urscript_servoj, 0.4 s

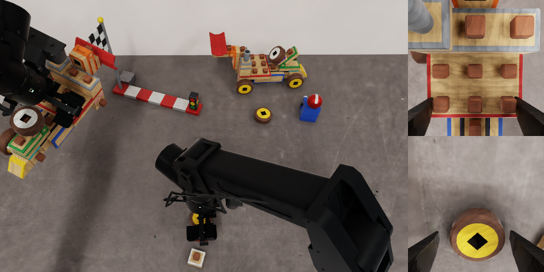R joints 47 122 92 -59 1 136, 283 -9 22, 0 0 -100, -100 -1 0, 68. L joints -7 105 119 -76 -2 23, 426 263 262, 44 -1 -90, -44 -87 -21, 77. Camera 19 -5 714, 58 -3 -81, -4 -100 0
servoj([0.8231, 2.1314, 1.6128, -1.0346, 0.0150, 2.3804]) # right
rq_move(57) # right
servoj([-0.1249, 1.8353, 2.0725, -1.3177, -0.0353, 0.4083]) # left
rq_move(30) # left

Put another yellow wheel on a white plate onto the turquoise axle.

servoj([0.8240, 2.1386, 1.6033, -1.0279, 0.0135, 2.3817]) # right
rq_move(81) # right
rq_move(69) # left
